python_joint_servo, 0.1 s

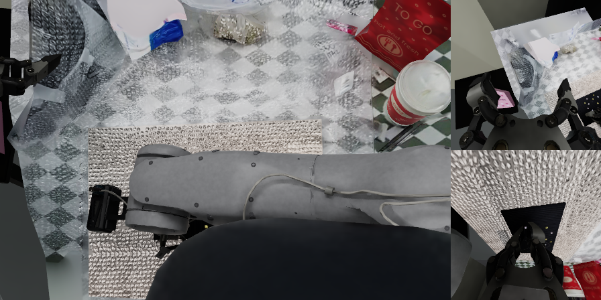R joints -11 -101 -23 -74 -13 3 69, 261 123 41, -2 0 -100, 100 0 -2, 5. L joints 83 -84 -118 -117 61 -34 -69, 458 355 235, 80 -20 -57, -26 -97 -2, 121. Camera 169 37 1024, 20 2 -98, 10 -100 0
right.servo_j([-0.198, -1.769, -0.407, -1.284, -0.227, 0.048, 1.207])
right.gripper.move(0.005)
left.servo_j([1.452, -1.459, -2.052, -2.048, 1.063, -0.594, -1.200])
left.gripper.move(0.121)

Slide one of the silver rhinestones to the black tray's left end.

right.servo_j([-0.207, -1.774, -0.415, -1.271, -0.231, 0.045, 1.200])
right.gripper.move(0.004)
